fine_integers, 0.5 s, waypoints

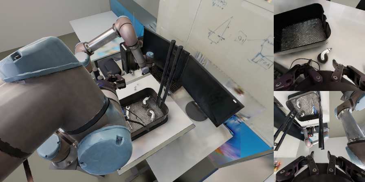R 313 -197 590, -27 85 -46, -95 -30 0, 55. L 552 556 -289, -2 -26 -96, -88 46 -10, 80. Camera 438 -502 941, -1 58 -81, 100 2 0
31255,-19724,58988,-18217,13317,11147,5516,55206,55583,-28907,15170,-25506,3225,8007

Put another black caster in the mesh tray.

31265,-19731,58978,-18205,13315,11144,5477,54420,54476,-35230,15149,-25459,3202,8008
